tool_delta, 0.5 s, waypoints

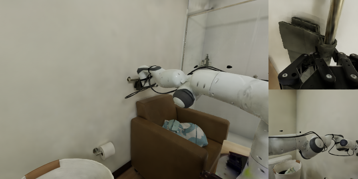R 79 185 1225, -38 21 90, -15 -98 16, 34. Camera 458, 0 24 97, 100 -1 0

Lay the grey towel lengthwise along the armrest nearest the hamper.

R499489499502498499515
